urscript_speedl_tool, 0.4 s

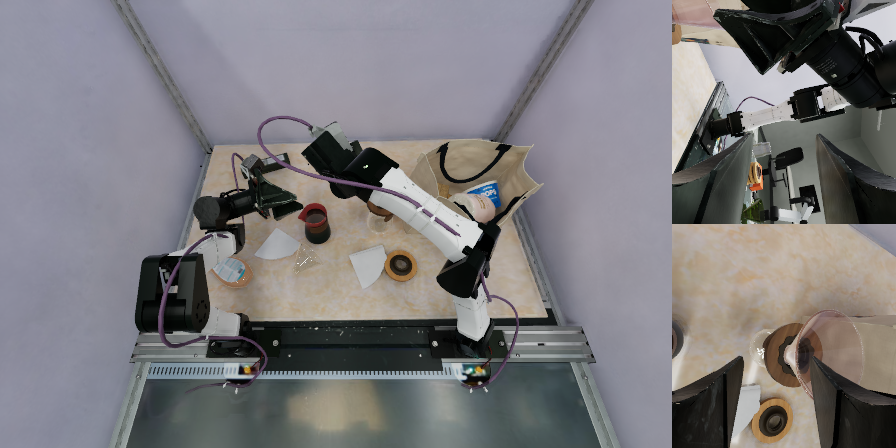R 29 579 473, 6 60 80, 88 -40 24, 53. L -119 559 389, 96 -15 25, -11 -97 -20, 50. Camera 854, -3 87 50, 100 3 0

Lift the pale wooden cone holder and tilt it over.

speedl(in_tool([-0.120, -0.015, -0.034, 0.42, -0.18, -0.40]), a=5) # right
rq_move(97) # right
speedl(in_tool([0.000, 0.000, 0.000, 0.00, 0.00, 0.00]), a=5) # left
rq_move(108) # left
